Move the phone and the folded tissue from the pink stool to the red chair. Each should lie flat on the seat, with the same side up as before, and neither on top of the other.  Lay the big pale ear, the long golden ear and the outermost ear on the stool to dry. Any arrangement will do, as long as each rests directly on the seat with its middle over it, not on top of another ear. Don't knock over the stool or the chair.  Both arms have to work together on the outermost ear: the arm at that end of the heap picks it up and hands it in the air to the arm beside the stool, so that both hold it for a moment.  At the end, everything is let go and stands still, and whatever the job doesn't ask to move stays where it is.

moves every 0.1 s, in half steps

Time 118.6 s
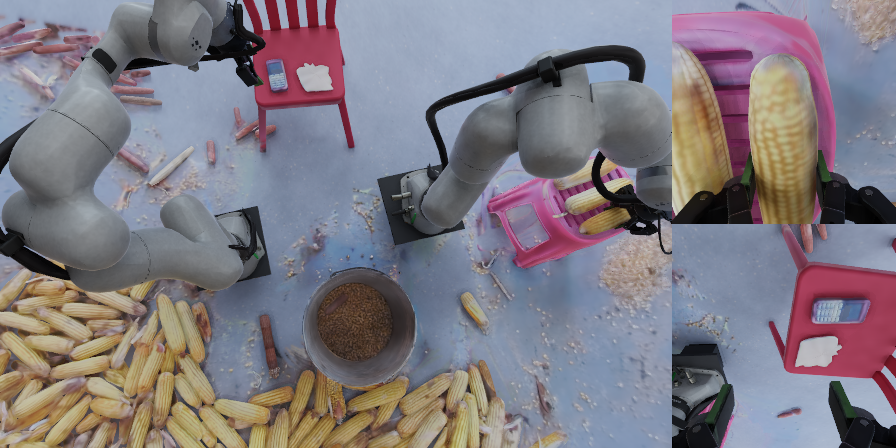C578 R447722395525597506477500597084e387654279 L694767309499600501538501407052e589649327

L498502490
L498502490
L498502490
L497502492
L496502494
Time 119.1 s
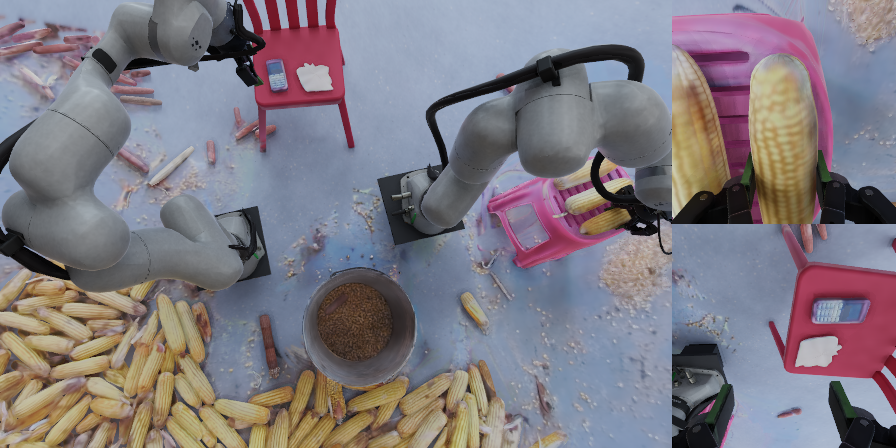C578 R447722395525597506477500597084e387654279 L695767309500600500537500407052e588649327

L496502494
L495502496
L495502496
L495502496
L495502496
L495502497
L495502497
L494502499
L494502499
L494502499
L494502499500500500514
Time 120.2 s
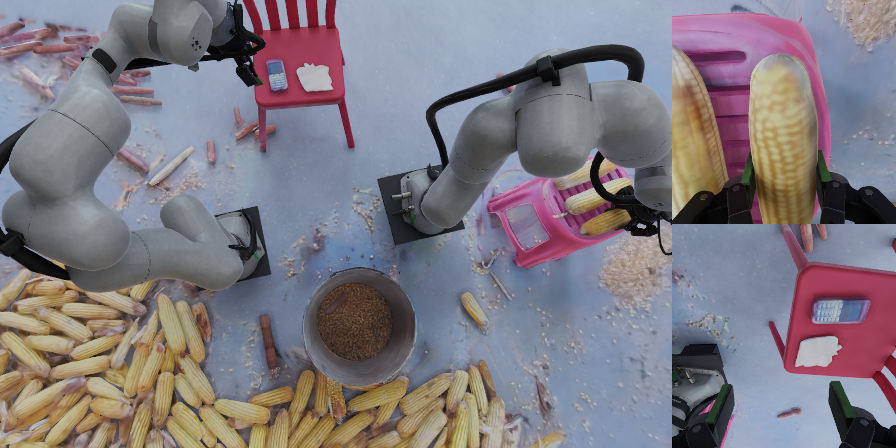C578 R447722395525597506477500597084e387654279 L695767308500600500537500407052e588649327

L494502499500500500512
L494502499500500500512
L500498504502500501506
L507490512
L511488514
